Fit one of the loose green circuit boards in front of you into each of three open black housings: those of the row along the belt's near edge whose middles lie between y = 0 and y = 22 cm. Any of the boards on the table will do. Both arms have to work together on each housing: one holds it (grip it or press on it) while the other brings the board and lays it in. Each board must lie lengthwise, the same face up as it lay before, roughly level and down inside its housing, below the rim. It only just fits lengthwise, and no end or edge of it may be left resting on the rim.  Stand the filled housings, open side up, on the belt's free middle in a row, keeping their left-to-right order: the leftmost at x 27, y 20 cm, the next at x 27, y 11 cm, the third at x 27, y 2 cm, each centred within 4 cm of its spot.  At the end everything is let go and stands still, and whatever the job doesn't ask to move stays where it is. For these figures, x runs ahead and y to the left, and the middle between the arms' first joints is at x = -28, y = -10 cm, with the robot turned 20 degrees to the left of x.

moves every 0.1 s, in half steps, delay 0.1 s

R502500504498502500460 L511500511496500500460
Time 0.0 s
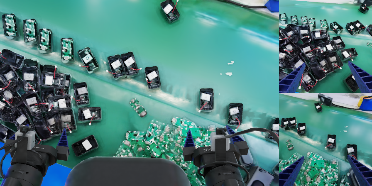C578 R553754277490558581599500512104e565691158 L440755277511557581599499487104e427692159

R505502508496504500460 L524502522492500501460
R511500519492508499460 L541496543490500501460
R518500525488512499475 L550498550486502501460e515572567
R518494531488512499487e505546542 L554494556486502501460e500572580
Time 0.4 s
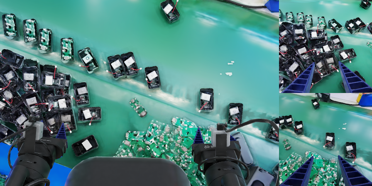C578 R554755279494563577600500508055e564694161 L445757282510564576599499487051e432700165

R518498531486514499500e514548553 L554494554486502503463
R516498533486514499500 L556494556486502501479
R517498535486516501500 L558498556484502501493e510558612
R512496525492510501500 L537498539490502501500e482536582
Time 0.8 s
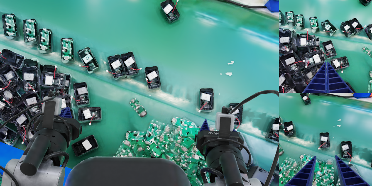C578 R559756285503573568600500496046e565705173 L456757293509574566599499487002e436714185

R510498521490512501500e534526556 L537498539492504503500
R515506519484516501500e540530573 L543506541486502503500
R514500529484514499500 L558500554484502501500e515524621
R509500519490510501500 L537500537490500501500e485512591
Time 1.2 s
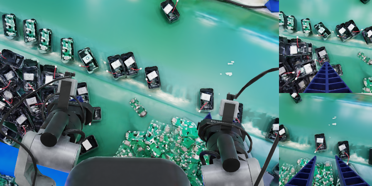C578 R561757288509580560599499486046e568712186 L465758301509580559599498487002e438720204

R505500520492512503500e520514553 L535506538490502505500
R509506513486518503500e525514566 L543520539484502503500
R510504521486518501500 L554518552484502501500e518492605
R505502516490510503500 L531514534490500503500e490490579
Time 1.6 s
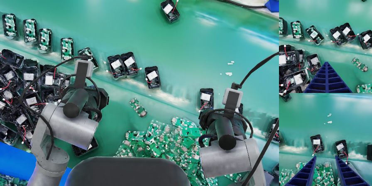C578 R563758291513584553597500476046e570715196 L472760308509585553599499486002e439721219

R503502512492512503500 L526520532490502505500
R505504510488518503500e512504555 L539534535486502503500
R499506512486520505500e515502565 L547538545484502503500
R503502510492512503500 L528526530490500503500e497478564
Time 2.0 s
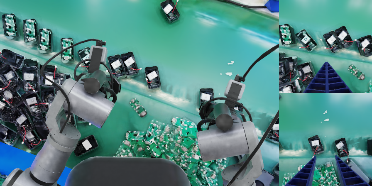C578 R564759293517589543593500464046e569717208 L481766317507590544599500485002e442718235

R496504506492514505500 L524532524492500501500e484478557
R494506504488522505500 L522548528490502505500
R494504506488522505500e506498552 L528550528490502503500
R488508505486524507500e586462574 L517542515494500500500
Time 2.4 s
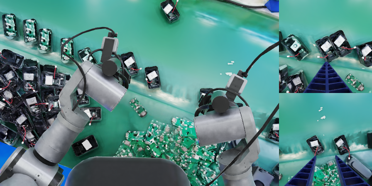C578 R563760294518592535588500453046e570717217 L485773321506592539599500485002e443714245

R488510503484530507500 L502540504e482488523
R490508501484532505500 L488524495e461492519
R486508501486532507500 L469508494
R474510500489534509500 L467498490
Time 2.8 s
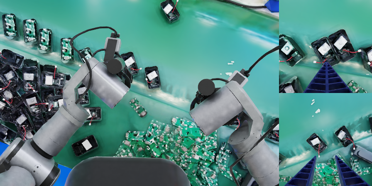C578 R559762293518596521575501434046e585708232 L485779322506593537599500485002e440712249

R472510500491534509500e503480544 L463500487
R466510499491534509500 L463500489e450494502
R464510499493536511500 L467500488e448490506
R458510497493536511500 L486480497
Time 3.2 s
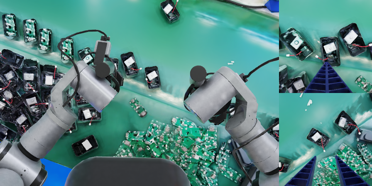C578 R553764293515598510556500417046e585705240 L478779320506593537599500485002e433712247

R458510497495536510500e485498519 L504464500
R456510497495536510500 L512464501516508497500
R456510497497536510500 L512476501528514494500
R456510499497536510500 L509494487530518494540e446512452
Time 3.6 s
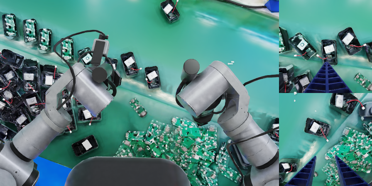C578 R544766292509600503531500405046e581706243 L478773320508590544598500482002e428712246

R456512499497536510500e493498509 L509496489532518494540e448508448
R456512497499538510500e499496510 L503502490518512497540
R458510503501536508500 L503504492504504498521
R454510501501536508500 L502498500502500498509
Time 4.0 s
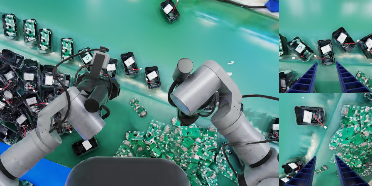C578 R535769291502600501504500400046e577707243 L479773319516581557596501472050e420714238

R454512499501538508500
R454512501501538508500e492502503
R454512501501538508500e498498504
R460510505502536506500
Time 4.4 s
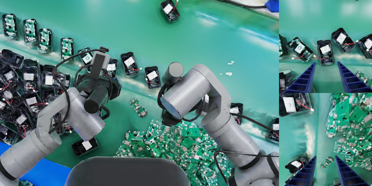C578 R524771292496600501472500404046e572710242 L480772319516581557596500472055e420714238

R456512501503536508500
R456512499503538508500
R456512501502538506500e483508493
R472506500502520504500e502496506
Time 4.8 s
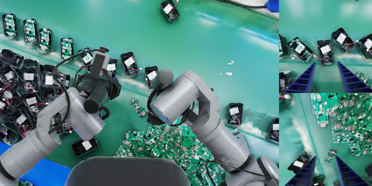C578 R516773292492600505449500414046e568712241 L480772319516581557596500472055e420714238

R480504501502516502500
R478504506504524502500
R470506500502522504500
R484506497500512502500e505496508
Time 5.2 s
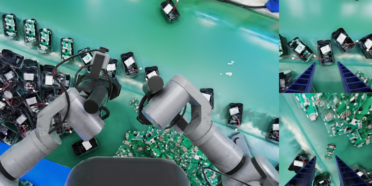C578 R511774293492599508436501423046e567712241 L480772319516580557596500472055e420714238

R488504499500510502500e511492513
R492504505502510500500
R488504503502510502500
R486502501502510502500
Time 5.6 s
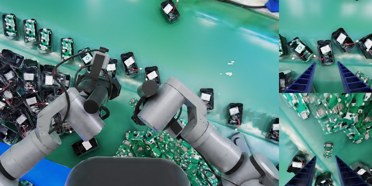C578 R508775293491599510429501430046e566712242 L480772319516580557596500472055e420714238

R488504499502512502500e501496508
R486504499500512502500e505494512
R492502505502508500500
R494500502
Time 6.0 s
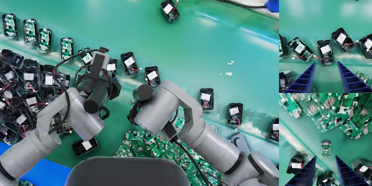C578 R506776293491599511423500436046e566712242 L480772319516580557596500472055e420714238

hold
hold
hold
R494518504 L500500500502496500500
R489536511 L500500500504492500500
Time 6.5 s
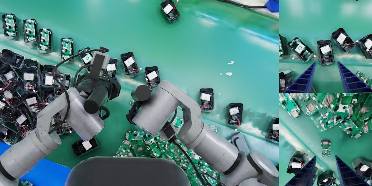C578 R506776293491599512423501436046e565712242 L479772319516580558596500473055e420714237

R492546507 L508504497506486498500
R496546504 L506508500510478497500
R500532500500498498494 L506534506506486500500
R502520498498498498494e505494510 L507558512
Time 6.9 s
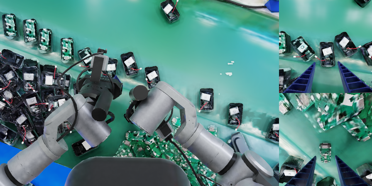C578 R504785295491599512423501436044e564712242 L480774320510576564599500484055e424716235

R500510500498500500490e509492511 L499554514
R504506504500500500493 L501538512
R504506498500500500462 L503518508500498500460
R502506496500500500465 L502506502500498500460e497496510
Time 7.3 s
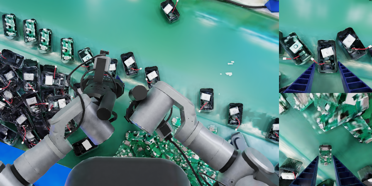C578 R504786295491599512423500436030e564712243 L480782322510577563599500485048e427717235

R504506494498500498476 L502500500502500500460e495496508
R504506494498500498476 L498500500502500502460
R504506496498500498476 L500498502500500500460
R504494496 L502486500
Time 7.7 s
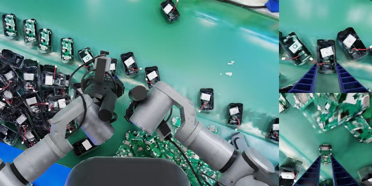C578 R504786295491599512423501436025e564712243 L480783322509576564599500485042e426716236

R504480494 L502470500
R508448499500492500490 L506444500502506500490
R512422505502486502490 L512426497502512500490
R521434510506476504490 L525446488502524500490
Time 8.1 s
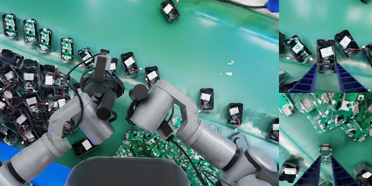C578 R505779294491599510426500433025e566711244 L481776321511577563598500482042e424715237

R525456508506466504490 L537478479502534500490
R531470508504464504490 L540496471502538500490
R529472508504464504490 L540496473502538500490
R531474508504466504490 L540496473500538500490
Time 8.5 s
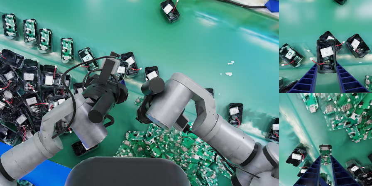C578 R510771294486599510444500417025e575706247 L488771316526577559591500459042e419713239

R529472508502466504490 L540496473500538500490
R531472510502464504490 L540494473502538500490
R531472510504464504490 L538496473502538500490
R531474510502466504490 L538496473500538500490
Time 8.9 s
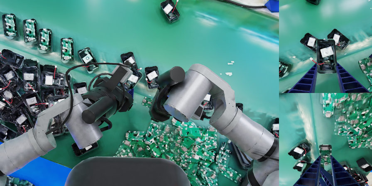C578 R516766295481598506468500405025e582701248 L497770310541577549577500436042e414709242

R529474508502466504490 L536498473500538502490
R531476510502466504490 L536498473502538502490
R529476510502466504490 L536498473502538500490
R519484513502468504490 L532500478500534500490
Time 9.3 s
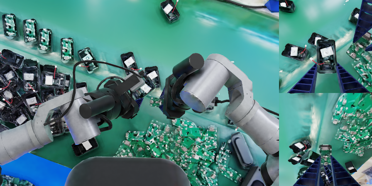C578 R522760296476597501498500400025e588696251 L506769303555576534552500415042e412705249

R509492511500474502490 L525500484500528502490
R505496508500480502490 L519500487500524502490
R504498504500490502490 L508502493502512502490e505496508
R498502504500490500490 L506502496502510502490e504500502
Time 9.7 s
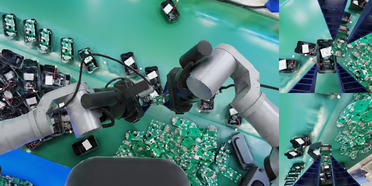C578 R523759297474597497512501401025e588693253 L511769300559577525538501407042e413701254

R494502506500488500490 L511502489500512500490
R492502505500490502490 L514500493500510500490
R496504504500492502490 L510500493500508500490
R494504504500492500490 L510500493500510500490
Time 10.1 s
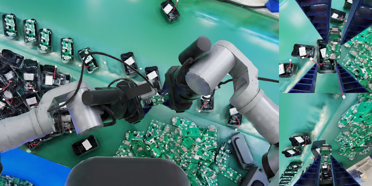C578 R522760298474596496519501402025e587693254 L512769298561577521531501405042e414701255

R492502505500490500490 L510500493500510500490
R494502502498490502490 L508500495500508500490
R496502502498494500490 L508500495500506500490
L504502498
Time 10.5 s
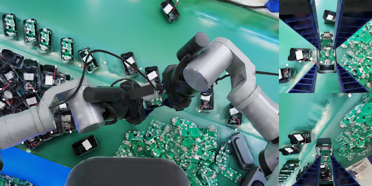C578 R521760298474596494525500403025e586693256 L514769297562576517525500403042e415700257

hold
hold
hold
R490506497502500502508
R480512495
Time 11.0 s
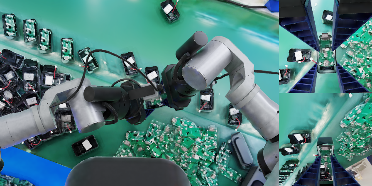C578 R520761299474596494526501403025e585693256 L514769296562576516524500403042e415700257

R481516491
R492518497500500502500
R504514500
R510506501
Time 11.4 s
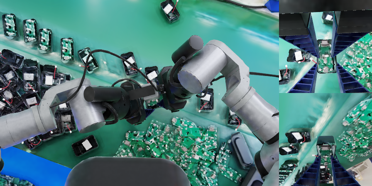C578 R518764298473596494526502403025e584694256 L515769296562576516524500403042e415700257

R506500502500502502514
R504500502500502502505
hold
hold
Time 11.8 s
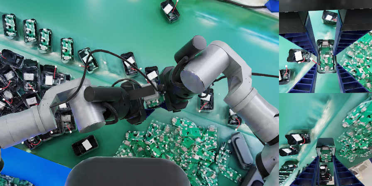C578 R519764298472596494526502403031e585694255 L515769296562576516524500403042e415700257

hold
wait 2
R502482498
R506464498
R534448493
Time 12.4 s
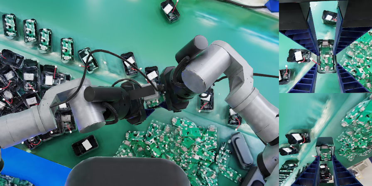C578 R520761297472596494525501403030e587693254 L515769296562576516524500403042e415700257

R559438490
R559452488
R541466489
R520484493
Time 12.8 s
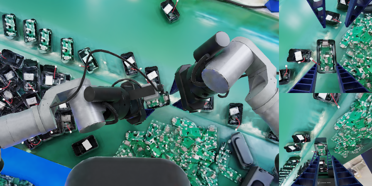C578 R530751295472596494525502403030e594689252 L515769296562576516524500403042e415700257

R508496497
R500500498
hold
hold
R500502496500494498510 L493500517500494500490
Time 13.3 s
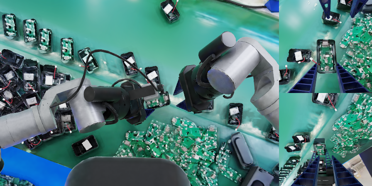C578 R531750295472596495525502403030e595688251 L515769296562576516524500403042e415700257

R498504494500490498510 L488500531500488500490
R495508490500482500506 L480500552500480500490
R495510488502476500500 L475500562500474500490
R495510488502478500500 L476500560500476500490
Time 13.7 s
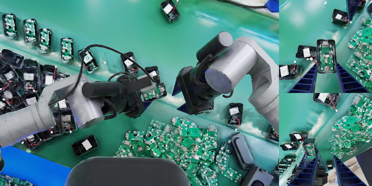C578 R530752293473596492537503407040e594688252 L511769306559577524537501407042e415700257

R493512486502478500500 L478500560500476498490
R493512484502476498500e497490512 L475500566500474498490
R493512486502474498500e497488514 L473500568500474500490
R497512488502474500500 L475500568500474500490
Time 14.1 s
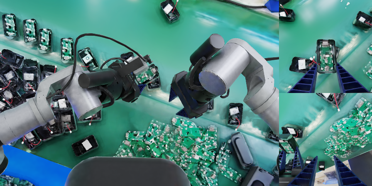C578 R529754290475596489553504415040e593687254 L505770319554577534553500415042e417700258

R497514486502474500500 L475498570500474500490
R493512486502474500500 L475498568500474500490
R493512486502474500500 L475498568500472500490
R493512486502474500500 L473498568500472500490
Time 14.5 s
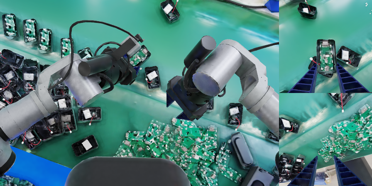C578 R528756288477596486566505425040e592687255 L501770331548577543567500425042e421700260

R495512486502474500500 L473498568502474500490
R495512486502474500500 L473500568502474500490e535502509
R495514484502474500500 L475502568500472498490
R493514484502474500500e493492513 L475502566500472498490
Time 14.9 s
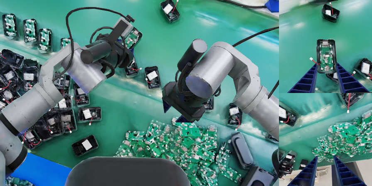C578 R527759285480597484579506439040e590688256 L495770344538577552580501440042e427700262

R493514484502472500500e491492515 L480526554500480500490
R495514486502468500500 L487552537500486500490
R495512488502474500500 L488554523498490500490
R495512486502472500500 L491544511
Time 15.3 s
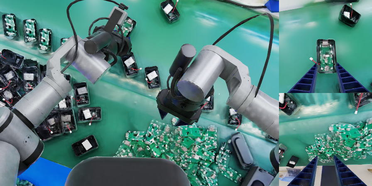C578 R526761282483597481590508457040e588687258 L491777354531577556587500451042e436699264

R495516480502464502500 L498538504
R490518477502460502500 L500524500500500500515
R492520479502462502500 L500508500500500500515
R490518479502462502500 L502500500500500500514
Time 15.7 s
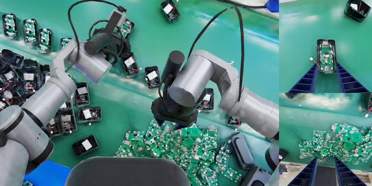C578 R524765277487597478598510485040e585688260 L490783355530577556588500452054e440699265

R492518479502460502500 L504498500
R492518479502460502500 L502482494
R492518479502460502500 L499466490
R493516480500462502500e483496513 L482454477502494500500e433504489
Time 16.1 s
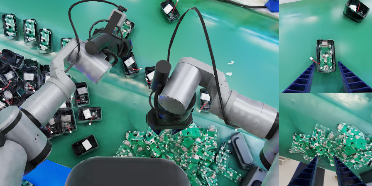C578 R523768273491597477599511510040e583689261 L490781354530577556588500452057e438699264

R493514482500466502500e485494513 L473450466502484500500e428510479
R493512488502476502500 L479460463500488500500
R496506494502488500500 L477478458500480498500
L454490453502466500500
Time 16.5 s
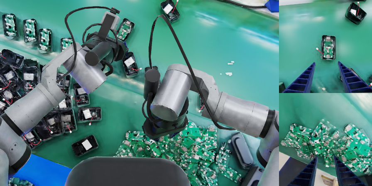C578 R522771270495597476594512531040e580689263 L484772348522576560594501465057e427702260

L473500464500478498500
L473498466500480498500
L453494457500468500500
L469500464498478500500
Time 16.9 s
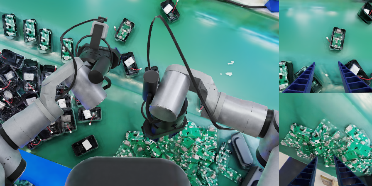C578 R522771270495597476594512531040e580689263 L477772341512576564598501481057e423706254

L478498470500480498500
L470496468500476500500
L471500462500478500500
Re502490506 L487498481500486498500e506514477
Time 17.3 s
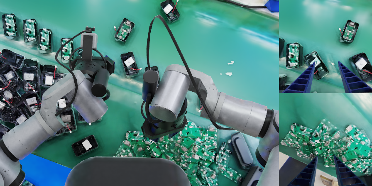C578 R522771270495597476594512531040e580689263 L470771334499576565600501500057e422710247

Re502490506 L491500483500488498500e507514479
L485498483500488500500
L485500481498488500500
L489500485500490498500
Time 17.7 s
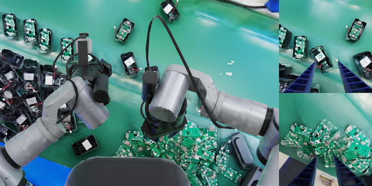C578 R522771270495597477594512532040e580688264 L467771330494577564600501508057e423712244

L491500489500492498500
L491500489500494500500
L493498492500494500500
L495500490500494500500
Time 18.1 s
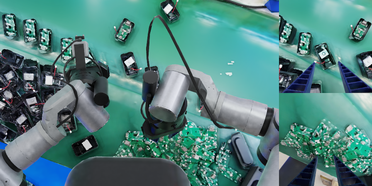C578 R522771270495597476594512531040e580688264 L465771329491576564599501513057e423713242

L493500490500494500500
L495500490
L498500494
hold
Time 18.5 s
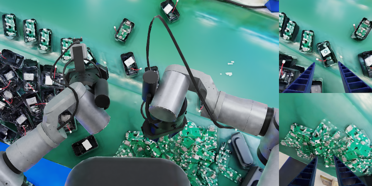C578 R522771270495597476594512531040e580688264 L465771327489576564599501515057e423713241

hold
hold
R500518502
R500538506500496502500
R498548500
